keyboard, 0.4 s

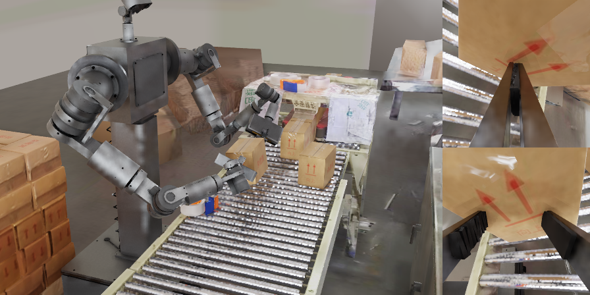R 77 791 1885, 14 44 89, 88 36 -32, 62. L 160 787 2095, -37 69 -62, -89 -46 3, 0. Camera 925, 0 34 94, 100 0 0

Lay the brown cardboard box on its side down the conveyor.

R> d4 r4 s23 k2 q1 l3 L> r4 s23 k1 l2
